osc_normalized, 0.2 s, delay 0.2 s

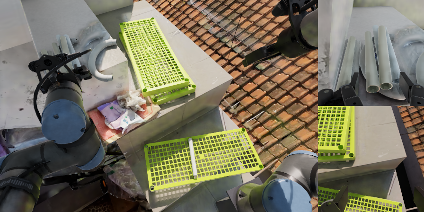R 375 -364 534, 48 1 -88, 0 -100 -1, 88. L 578 209 503, 92 10 -37, 10 -100 -1, 59. Camera 98 57 911, 51 -18 -84, -35 -94 -1

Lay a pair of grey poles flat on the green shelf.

[0.000, 0.000, 0.000, 0.000, 0.000, 0.000, -1.00, 0.009, 0.000, -0.004, 0.000, 0.000, 0.000, 0.57]
